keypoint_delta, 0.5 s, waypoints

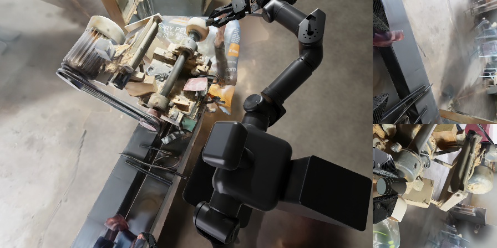R 123 759 789, -90 42 -14, -19 -8 98, 26. L -228 898 -209, -56 60 57, 73 3 68, 95. Camera 1214, 0 95 31, 100 0 0

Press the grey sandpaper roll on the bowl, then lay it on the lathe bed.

R459505538489479525500486475
